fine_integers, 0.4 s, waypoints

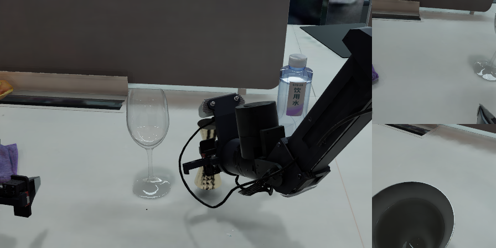R 393 -31 96, 76 53 -37, 57 -82 0, 18. L 239 271 108, 95 -20 -25, -18 -98 9, 88. Camera -327 -89 532, 87 12 -47, 14 -99 0
39255,-3124,9577,-22446,-7049,-15246,1798,23931,27073,10786,23447,-1261,17978,8780

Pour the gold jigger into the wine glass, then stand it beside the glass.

39402,-3263,7858,-22367,-7067,-15171,0,23933,27078,10794,23447,-1261,17981,8780
